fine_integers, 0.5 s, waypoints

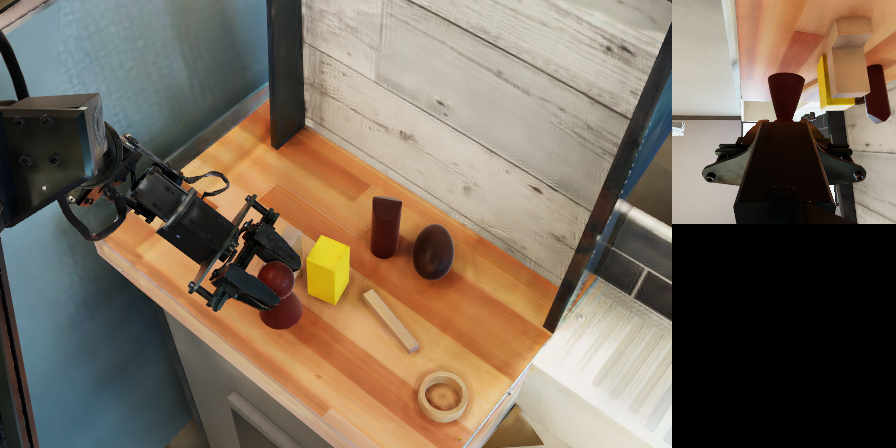R 273 118 86, 26 -79 -56, 96 29 4, 30. Camera 38 -166 672, 43 40 -81, 68 -74 0
27260,11812,8617,13599,17904,-6803,3000

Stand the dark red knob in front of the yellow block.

26782,12004,5721,13335,18052,-7184,4662
